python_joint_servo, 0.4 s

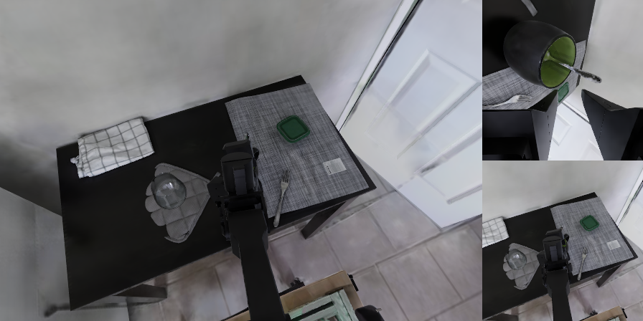R joints -10 91 55 -2 13 -99, 431 -120 154, 71 -36 -60, 65 3 76, 31. Camera 150 0 768, 44 -15 -89, -33 -94 0
arm.servo_j([-0.181, 1.592, 0.961, -0.032, 0.228, -1.725])
arm.gripper.move(0.031)

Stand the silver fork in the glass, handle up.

arm.servo_j([-0.213, 1.576, 0.963, -0.067, 0.187, -1.294])
